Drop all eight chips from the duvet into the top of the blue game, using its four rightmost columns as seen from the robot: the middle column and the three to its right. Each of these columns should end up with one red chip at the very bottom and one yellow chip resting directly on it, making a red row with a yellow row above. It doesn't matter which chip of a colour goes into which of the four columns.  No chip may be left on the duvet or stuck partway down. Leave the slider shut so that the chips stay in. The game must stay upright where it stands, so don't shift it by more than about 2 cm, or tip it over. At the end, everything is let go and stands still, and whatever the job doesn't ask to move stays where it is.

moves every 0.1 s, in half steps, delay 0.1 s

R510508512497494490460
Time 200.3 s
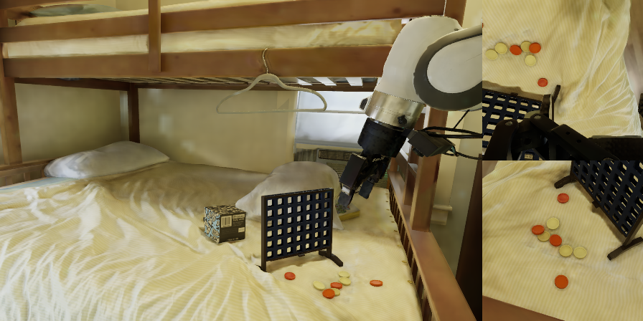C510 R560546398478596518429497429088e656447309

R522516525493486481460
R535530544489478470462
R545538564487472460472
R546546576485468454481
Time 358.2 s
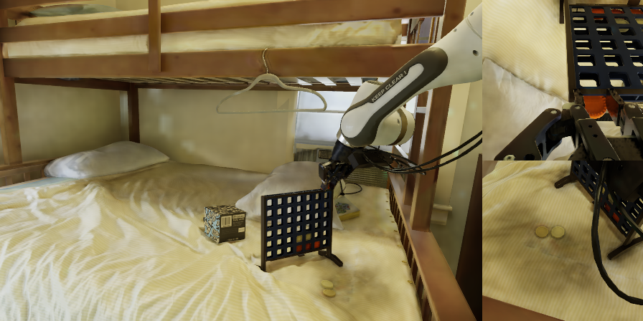C510 R572562483481590539410500455029e628456360

hold
hold
hold
hold
R502500499501500502518
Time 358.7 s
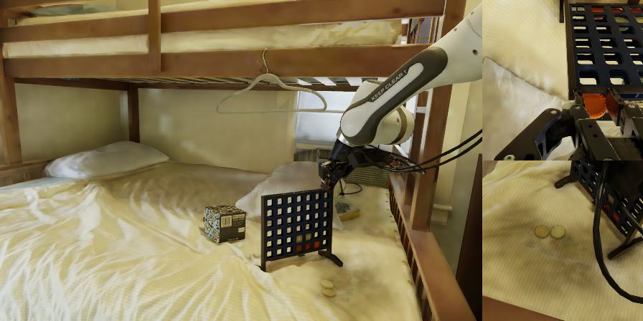C510 R572561483481590539410500455029e628456360

R502500499501500502518
R502500499501500502518
R502500499501500502511
hold
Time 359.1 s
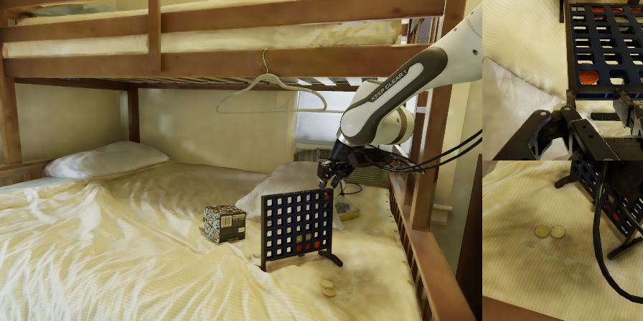C510 R572561483481590539410500455045e628456360

hold
hold
hold
hold
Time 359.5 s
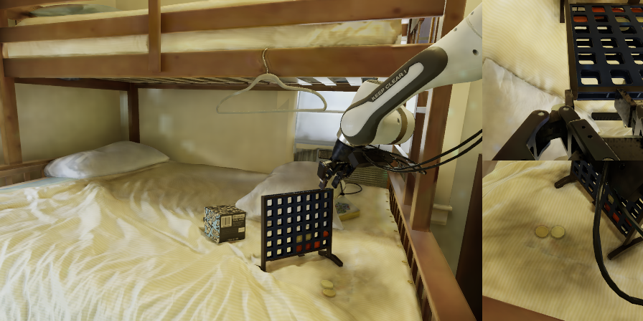C510 R572561483481590539410500456048e628456360

hold
hold
hold
R501482496502492491500
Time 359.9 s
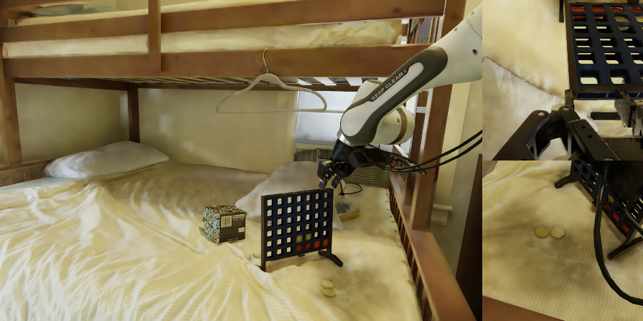C510 R572561483480590539410500456048e628456360

R503464495503482482500
R505452482505472474500
R508446469503466466500
R509456452504462462500
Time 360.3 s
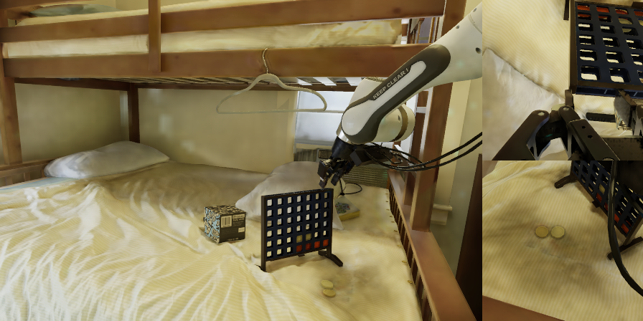C510 R572559482482590540415507448048e628455359

R511472441503460460500
R511492435505458457500
R514508432505458457500
R514518432505458457500
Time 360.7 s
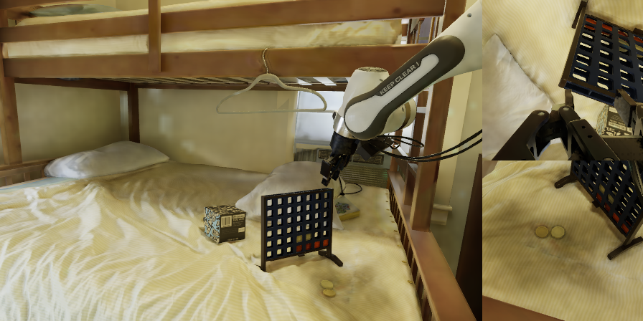C510 R571555477489591540428520434048e629453355

R515520434505460457500
R514522438505460457500
R512520440505460457500
R512522445507460459500
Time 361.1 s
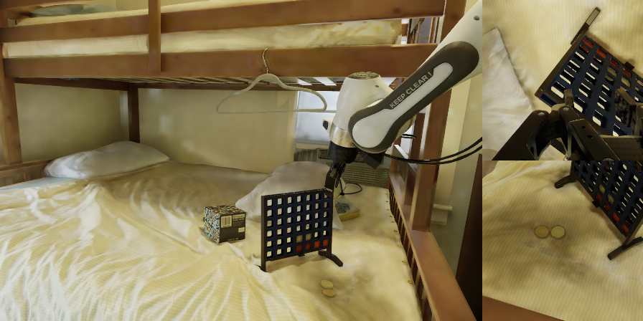C510 R571561467499591541453535419048e628452351

R512522447507460459500
R511522449507460459500
R511522449507460459500
R510522454509460458500
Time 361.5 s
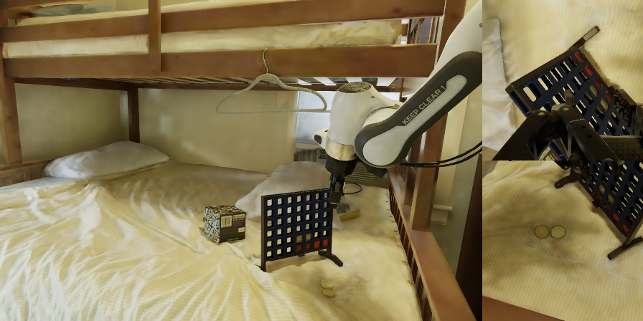C510 R570566460507590544479544413048e627452350

R509522456509460458500
R507524459509460458500
R506524461509460458500
R505526465510460460500
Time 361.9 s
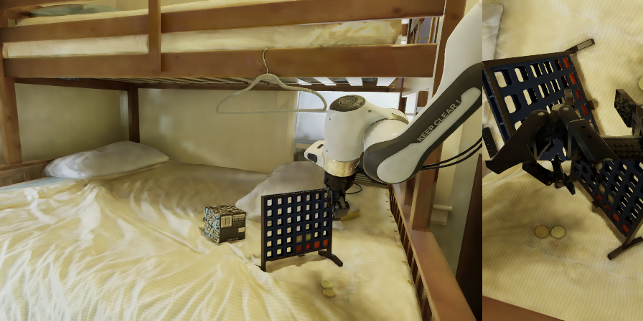C510 R570572453513587548507548412048e626452349

R502530468510460460500
R500534471510460460500
R497536474512458459500
R496538478512458459500
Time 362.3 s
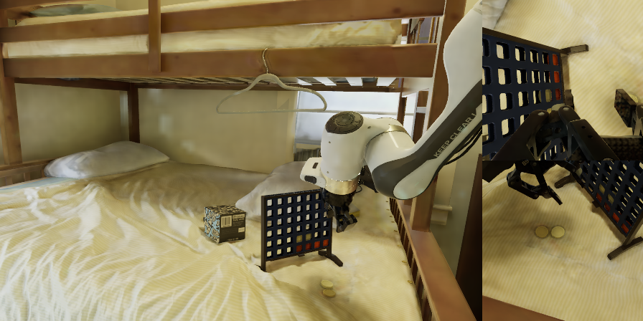C510 R569578446518582554535546418048e624452349

R495540481512458459500
R493540483512460459500
R491540484512460461500
R490540486512458461500
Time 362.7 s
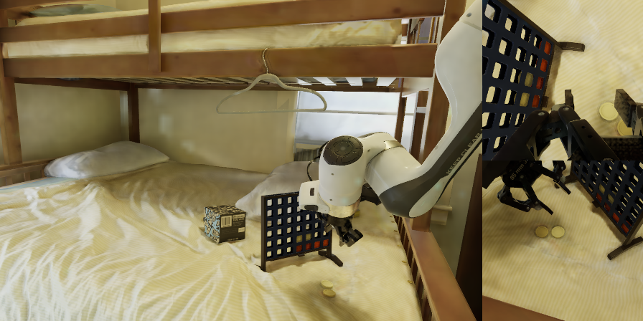C510 R568586441520577560560539430048e620453350

R490540488512458461500
R491540490512458461500
R490540493513458463500
R488542495513458463500
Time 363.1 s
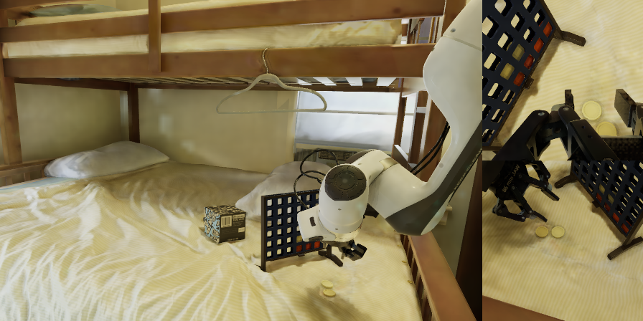C510 R567593436520572567580527446048e616456353

R486544496513458463500
R485544500515456463500
R485544500513458465500
R487530506511468474500
